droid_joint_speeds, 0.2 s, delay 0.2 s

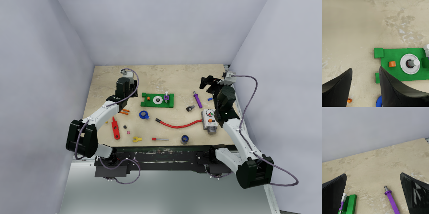R joints 10 55 41 14 10 16, 365 -268 308, 100 -2 -1, -2 -96 -28, 88. L joints -20 82 53 0 -9 -8, 405 184 172, 86 -13 -49, -13 -99 4, 44. Camera -163 8 966, 48 0 -88, -1 -100 -1

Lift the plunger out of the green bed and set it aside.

[0.00, 0.00, 0.00, 0.00, 0.00, 0.00, 0.00, -0.15, 0.19, 0.00, 0.17, -0.01, 0.03, 0.51]
